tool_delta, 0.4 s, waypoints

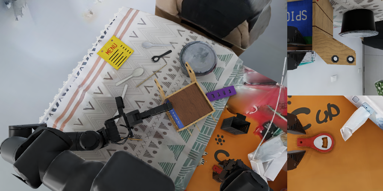R 325 1000 -109, 0 100 -1, -61 0 -79, 37. L 102 883 148, 94 0 34, 0 -100 0, 15. Camera 1035, 0 98 21, 100 0 0

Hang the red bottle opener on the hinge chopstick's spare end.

R500500500500500500501 L498500485500500500498
